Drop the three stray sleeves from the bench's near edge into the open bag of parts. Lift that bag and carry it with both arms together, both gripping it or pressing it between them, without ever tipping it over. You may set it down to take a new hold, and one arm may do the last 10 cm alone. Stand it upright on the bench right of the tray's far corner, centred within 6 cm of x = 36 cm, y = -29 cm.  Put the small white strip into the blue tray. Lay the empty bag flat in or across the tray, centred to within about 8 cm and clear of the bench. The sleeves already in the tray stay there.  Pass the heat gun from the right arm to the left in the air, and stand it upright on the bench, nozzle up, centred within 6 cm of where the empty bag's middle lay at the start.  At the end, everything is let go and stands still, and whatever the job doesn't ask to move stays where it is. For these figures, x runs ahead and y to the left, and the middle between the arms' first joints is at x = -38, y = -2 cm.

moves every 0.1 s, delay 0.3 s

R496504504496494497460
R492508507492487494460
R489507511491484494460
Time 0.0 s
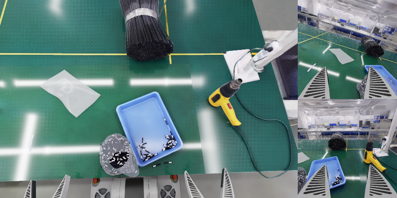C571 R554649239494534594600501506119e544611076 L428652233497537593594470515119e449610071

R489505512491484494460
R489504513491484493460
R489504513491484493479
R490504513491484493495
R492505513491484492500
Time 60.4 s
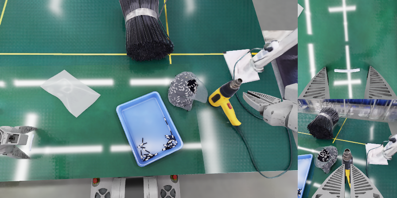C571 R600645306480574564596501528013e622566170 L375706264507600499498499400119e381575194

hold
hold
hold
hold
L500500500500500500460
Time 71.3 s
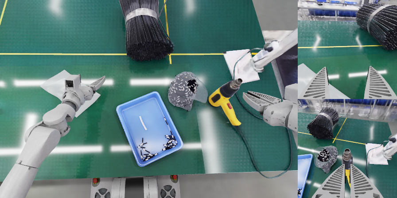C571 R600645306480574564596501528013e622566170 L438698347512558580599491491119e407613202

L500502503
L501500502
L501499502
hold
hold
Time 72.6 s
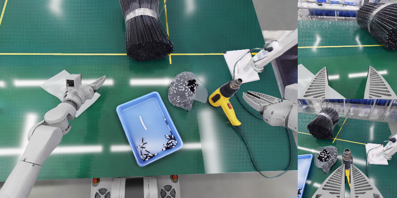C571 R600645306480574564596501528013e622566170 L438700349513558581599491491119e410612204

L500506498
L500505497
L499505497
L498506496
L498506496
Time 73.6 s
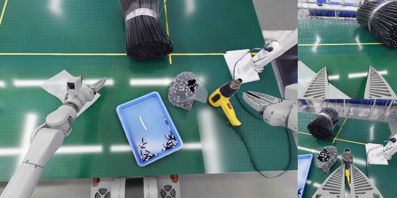C571 R600645306480574564596501528013e622566170 L438703348513557581599491491119e411613204

L498506496
L498506496
L498506496
L498506496
L498506496
L498506496
L498506496
L498506496
L497505493
L495505489
L493505486
L493505485
L492505483
L491505481
L490506479
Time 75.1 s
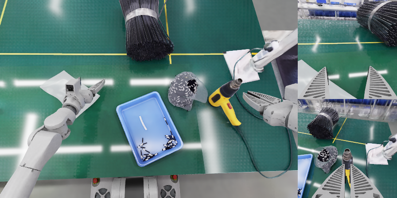C571 R600645306480574564596501528013e622566170 L436703345513557581599491491119e407615200

L489506477
L488507475
L488507474
L487507473
L487506471
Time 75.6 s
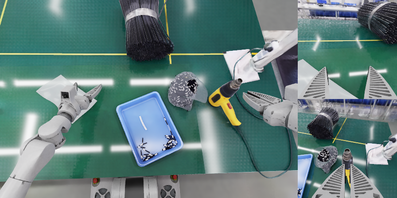C571 R600645306480574564596501528013e622566170 L433702337513557581599491491119e400618192

L494504486
L501502501e504503501
L505502510e511503509
L508502512
L506503507
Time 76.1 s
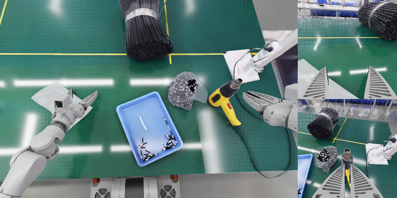C571 R600645306480574564596501528013e622566170 L429702329512557581599491491119e393619184

L502502502
L499503497
L498504495
L495504489
L493505484
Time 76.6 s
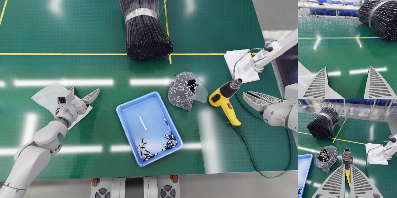C571 R600645306480574564596501528013e622566170 L431703332513558581599491491119e396620187

L489505477
L487505472
L485505467
L485506465
L484505463
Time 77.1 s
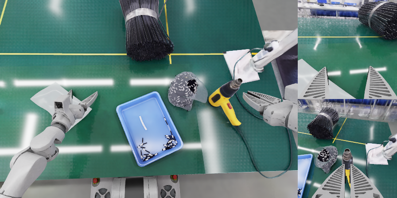C571 R600645306480574564596501528013e622566170 L428703326513557581599491491119e392620181

L483504462
L492503481
L501502500e503504500
L506502510e509507508
L508502512
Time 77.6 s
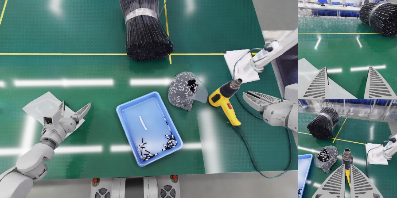C571 R600645306480574564596501528013e622566170 L422702312513557581599491491119e384619169

L505502507
L501502502
L498504497
L498504494
L495503489
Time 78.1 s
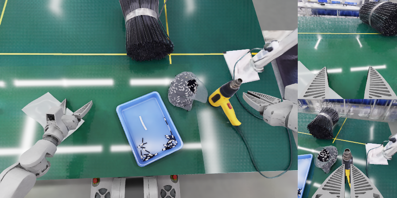C571 R600645306480574564596501528013e622566170 L424703315512558581599491491119e386621171

L493504485
L490504478
L488503473
L487504470
L489505472
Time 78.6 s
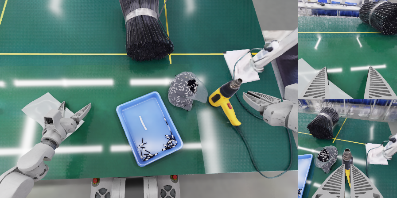C571 R600645306480574564596501528013e622566170 L422703311513557581599491491119e384620167

L491506475
L494506483
L495506485
L495505485
L495505486
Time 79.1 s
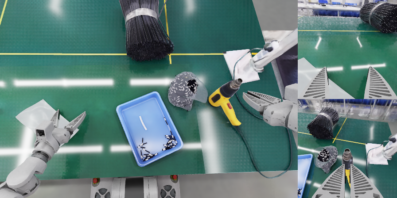C571 R600645306480574564596501528013e622566170 L417702301513557581599491491119e379617158

L496505487
L497505489e499501491
L497505490e499501492
L500505490
L500505490
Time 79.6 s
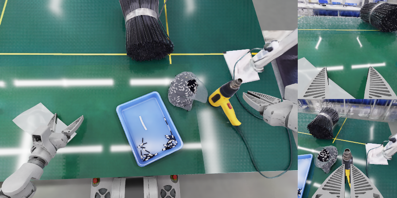C571 R600645306480574564596501528013e622566170 L415702296512557581599491491119e377615154

L499505490
L499505492
L500505494
L501504496
L501504496
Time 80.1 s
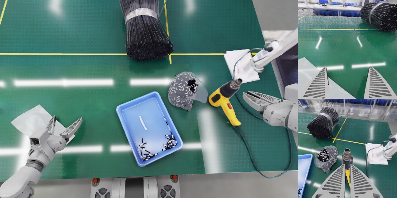C571 R600645306480574564596501528013e622566170 L414702294512557581599491491119e377614152

L501504496
L501504496
L501504497
L501504497
L501504497
L501504497
L501504497
L501504497
L501504497
L501504497
L501504497
L498486501499498500500
L495469506499496500500
L490473517501492501500
L486487524501489501500
L493494518501493499500
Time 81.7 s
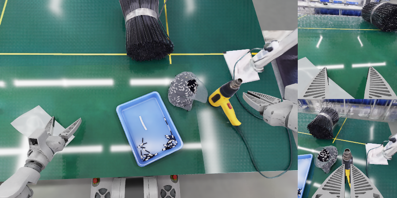C571 R600645306480574564596501528013e622566170 L413699293511558581599490494119e377614152

L492495518501494499500
L489499518500493500500
L490498519501493500500
L495496513501496500500e508510506
L497500510
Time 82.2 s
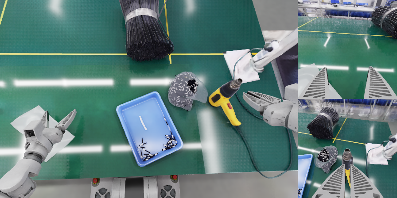C571 R600645306480574564596501528013e622566170 L407695301499558581599491507119e379616155

L497505508500498500500
L498506508
L498503507
L498501507
L498500507
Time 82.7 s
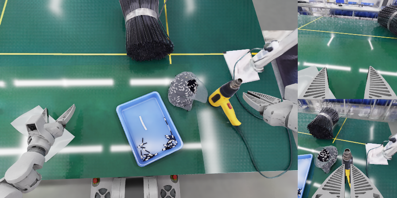C571 R600645306480574564596501528013e622566170 L405697305495559581599491513119e382620159

L498500507502499500500
L498500507
L498500505
L498498504
L499497503
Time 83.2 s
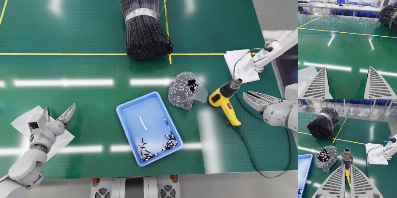C571 R600645306480574564596501528013e622566170 L405700307494558581599491513119e383622161

L499496503
L499496503
L499497503
L499498502
hold
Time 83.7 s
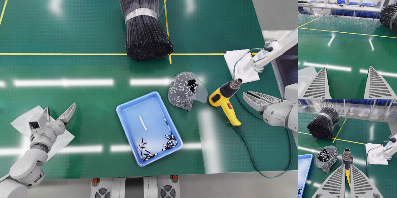C571 R600645306480574564596501528013e622566170 L405700308494558581599491514119e384622161

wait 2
L500504498
L500506495
L500507495
L500507496
L500507497
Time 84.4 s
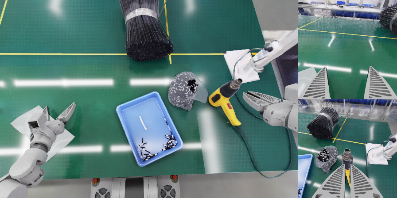C571 R600645306480574564596501528013e622566170 L404700308494557582599491514119e384622161

L500507497
L500505497
L500505496
L500505495
L500505495
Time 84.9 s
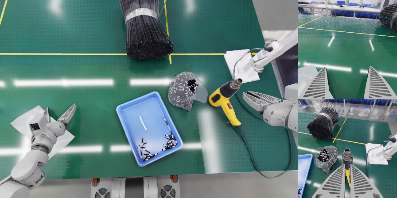C571 R600645306480574564596501528013e622566170 L404702307494557582599491514119e384623161

L500503497
L500503497
L500503497
L500503497
L500503498
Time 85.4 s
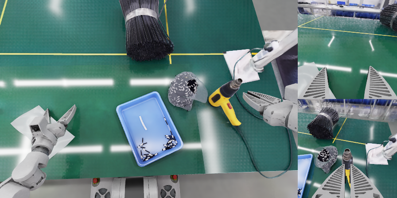C571 R600645306480574564596501528013e622566170 L404703306494557582599491514119e384623160

L500503498
L500503498
L500503498
L500503498
L500503498
L500503498
L500503498
L500503498
L499503495
L498502491
L498502488
L498502487
L497502485
L496502483
L495503480
L495503477
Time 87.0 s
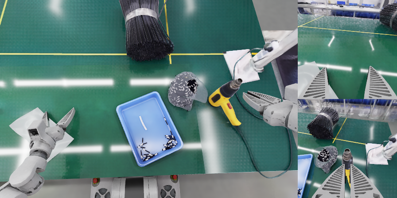C571 R600645306480574564596501528013e622566170 L403703302494557582599492513119e382622156

L494503472
L493502469
L498500485
L504498503e503505501
L506497514e507509509
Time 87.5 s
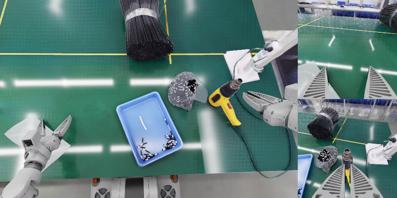C571 R600645306480574564596501528013e622566170 L400703292494557582599491514119e380619149

L504497518
L502498512
L501499505
L500500500
L499501497
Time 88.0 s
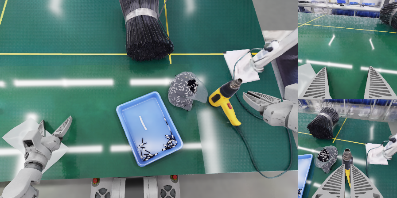C571 R600645306480574564596501528013e622566170 L401703293494558581599492514119e380620148

L498501492
L497502487
L496502481
L495502476
L494502471
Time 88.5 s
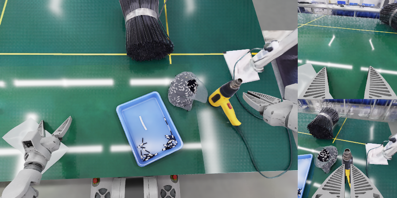C571 R600645306480574564596501528013e622566170 L400703291494557582599492514119e380620146

L494502468
L500500485
L505498503
L506497514
L504496518e506511510
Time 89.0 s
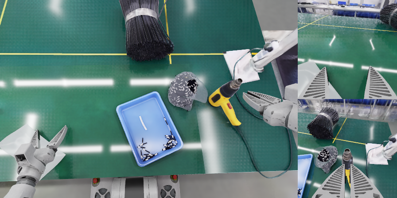C571 R600645306480574564596501528013e622566170 L397703280493557582599492514119e377616138

L501498512e506509505
L501499505
L499500500
L499501497
L497501492
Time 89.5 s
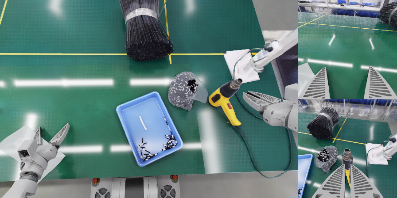C571 R600645306480574564596501528013e622566170 L399703284494558581599492514119e378618140

L496502488
L496502482
L497502480
L499502483
L499502486
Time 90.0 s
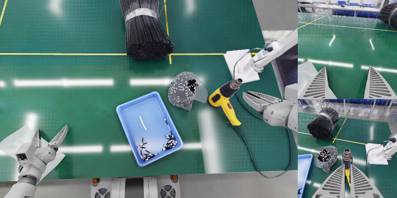C571 R600645306480574564596501528013e622566170 L397703281493557582599492514119e378617137

L499502487
L499502488
L500502490
L500502492
L501502493
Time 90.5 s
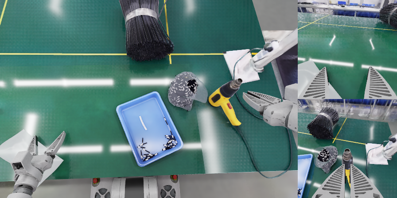C571 R600645306480574564596501528013e622566170 L396703274493557582599492514119e376614132

L500502493
L500502493
L500502494
L501502496
L501502497
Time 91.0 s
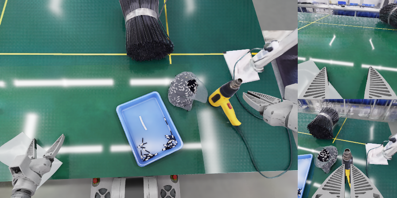C571 R600645306480574564596501528013e622566170 L395703271493557582599492514119e376612130

L501501498
L501501499
L501502499
L501502499
L501501499
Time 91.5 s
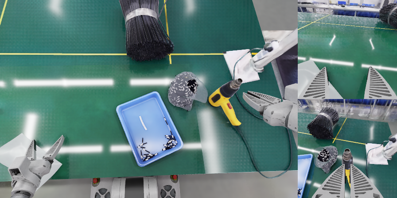C571 R600645306480574564596501528013e622566170 L395703270493557582599492514119e376611128

hold
L501501499
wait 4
L501483496502496493460
L501466493506492486460
L501464486508491483460
L501472479508491483465
L499484471507491484473
L497492466507491484494
L494497463507491485500e524504454
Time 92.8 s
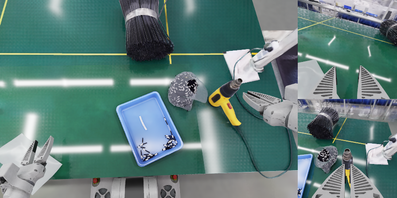C571 R600645306480574564596501528013e622566170 L395692266495551586594473522057e378610118

L493498463507491486500e526503456
L492498463507491486500
L492497463507491486500
L490498463507491487500
L490500462506490487500
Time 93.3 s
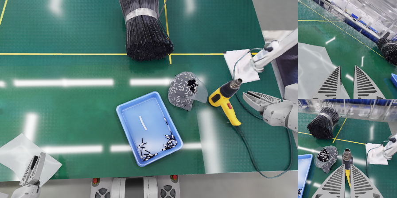C571 R600645306480574564596501528013e622566170 L395689249496542591579446529039e388611098

L490501462506490487500
L490500463506491487500
L489500463506491487500
L490500462506491487500e527494477
L490501462506491487500e527494479
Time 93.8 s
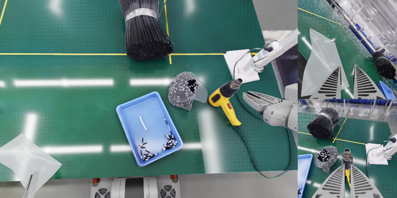C571 R600645306480574564596501528013e622566170 L394689231492532594559425530039e400609084

L491502462506491487500
L492505465506491486500
L493510467507491485500
L494519477507491485500
L495527487507490484500
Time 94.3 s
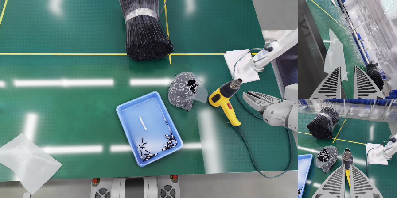C571 R600645306480574564596501528013e622566170 L392689213484523596534410527039e411607075

L497531498507491485500
L497533503508491485500
L494523515506494490500
L493512524503497495500
L494503519e504513509
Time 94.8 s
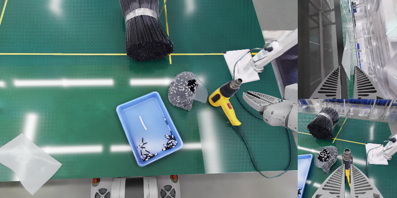C571 R600645306480574564596501528013e622566170 L391701204475516595503402518039e418614077

L494500516e504509507
L494500516
L494499517
L495498511
L495499508
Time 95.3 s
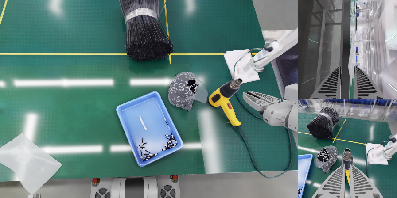C571 R600645306480574564596501528013e622566170 L388707211472515595495401514039e420623083

L495499508
L494499509
L494499508
L494499507
L494499506
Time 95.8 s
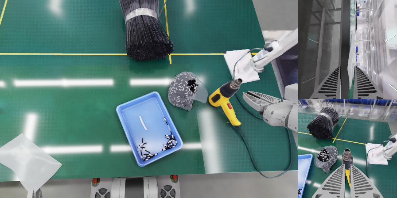C571 R600645306480574564596501528013e622566170 L388707216472514595495401514039e419625085

L494499506
L494499505
L494499503
L494499501
L494499501
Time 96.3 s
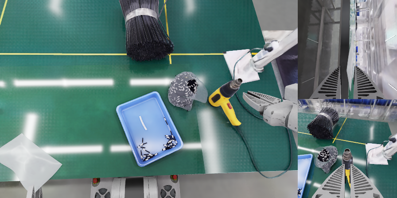C571 R600645306480574564596501528013e622566170 L387707219473514595495401513039e419626086

L495499501
L497499500
L498499500
hold
hold
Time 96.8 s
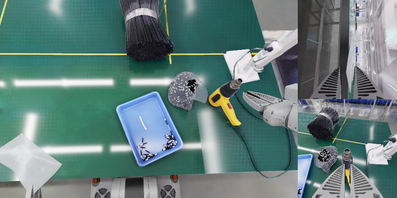C571 R600645306480574564596501528013e622566170 L386706220472514595495401513039e419626087

hold
L500500500500500500495
L500500500500500500495
L500500500500500500490
L500500500500500500490
L500500500500500500490
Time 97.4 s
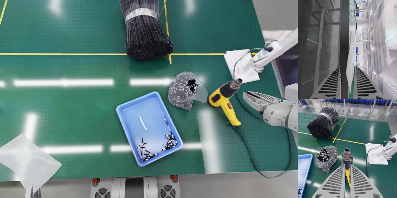C571 R600645306480574564596501528013e622566170 L386706220472514595495401514036e419626087

L500500500500500500490
L500500500500500500490
L500500500500500500492
L500500500500500500494
L500500500500500500495
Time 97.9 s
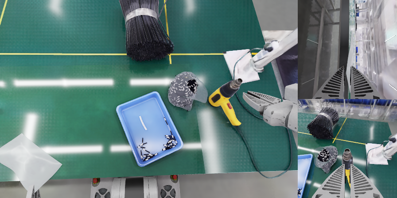C571 R600645306480574564596501528013e622566170 L386706220472514595495401514015e419626087

L500500500500500500495
L500500500500500500495
L500500500500500500495
L500500500500500500495
L503477501500500500505
